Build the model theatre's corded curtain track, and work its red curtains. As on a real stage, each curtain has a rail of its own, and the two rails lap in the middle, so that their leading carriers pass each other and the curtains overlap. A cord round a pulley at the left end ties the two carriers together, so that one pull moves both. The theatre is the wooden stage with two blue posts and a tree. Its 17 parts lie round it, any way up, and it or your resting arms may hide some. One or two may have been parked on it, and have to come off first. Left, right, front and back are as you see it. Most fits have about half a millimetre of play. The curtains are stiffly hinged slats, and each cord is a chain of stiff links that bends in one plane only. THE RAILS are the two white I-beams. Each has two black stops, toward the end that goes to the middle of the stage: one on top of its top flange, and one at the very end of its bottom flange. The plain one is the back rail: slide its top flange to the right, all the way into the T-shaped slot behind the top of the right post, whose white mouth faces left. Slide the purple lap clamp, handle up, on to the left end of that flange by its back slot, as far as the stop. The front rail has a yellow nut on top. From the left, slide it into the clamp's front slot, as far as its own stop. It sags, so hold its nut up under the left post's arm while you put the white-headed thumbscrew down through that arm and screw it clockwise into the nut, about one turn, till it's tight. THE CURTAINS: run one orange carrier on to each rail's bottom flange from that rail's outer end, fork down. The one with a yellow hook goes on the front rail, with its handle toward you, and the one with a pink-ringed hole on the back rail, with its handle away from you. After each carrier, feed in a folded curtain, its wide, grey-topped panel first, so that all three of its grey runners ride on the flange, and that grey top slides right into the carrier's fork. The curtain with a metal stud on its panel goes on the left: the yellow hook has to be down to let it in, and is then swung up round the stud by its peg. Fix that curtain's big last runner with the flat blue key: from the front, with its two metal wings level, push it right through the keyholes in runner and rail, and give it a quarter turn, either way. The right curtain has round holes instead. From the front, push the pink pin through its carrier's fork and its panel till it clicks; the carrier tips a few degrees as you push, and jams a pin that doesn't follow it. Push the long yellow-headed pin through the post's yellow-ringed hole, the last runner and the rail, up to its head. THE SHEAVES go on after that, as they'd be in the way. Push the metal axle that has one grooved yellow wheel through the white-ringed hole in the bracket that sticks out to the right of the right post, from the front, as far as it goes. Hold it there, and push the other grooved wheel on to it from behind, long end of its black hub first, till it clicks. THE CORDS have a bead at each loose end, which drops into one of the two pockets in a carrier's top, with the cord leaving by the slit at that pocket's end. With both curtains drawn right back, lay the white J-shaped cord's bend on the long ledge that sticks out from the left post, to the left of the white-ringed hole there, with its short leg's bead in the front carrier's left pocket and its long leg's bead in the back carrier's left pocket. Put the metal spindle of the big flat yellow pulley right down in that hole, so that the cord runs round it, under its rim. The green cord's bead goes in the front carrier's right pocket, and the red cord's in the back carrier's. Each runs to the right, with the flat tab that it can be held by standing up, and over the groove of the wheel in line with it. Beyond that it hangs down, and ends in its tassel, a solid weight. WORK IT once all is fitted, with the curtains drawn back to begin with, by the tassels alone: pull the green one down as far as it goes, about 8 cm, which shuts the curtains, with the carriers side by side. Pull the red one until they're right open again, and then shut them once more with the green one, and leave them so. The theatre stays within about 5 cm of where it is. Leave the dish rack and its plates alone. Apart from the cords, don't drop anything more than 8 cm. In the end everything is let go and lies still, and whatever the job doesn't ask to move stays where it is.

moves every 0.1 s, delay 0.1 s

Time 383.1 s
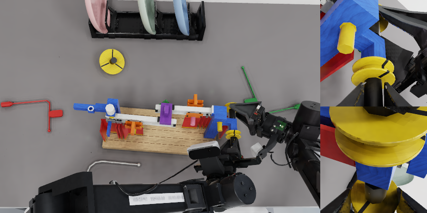C565 R555677330425533558462407503038 L555676306543536582572431493015

R499499496 L496498506501497500490
R499499496500498501490 L496498506501497500490
R499499497 L496498507501497500490
R498499496 L496498506501497500490
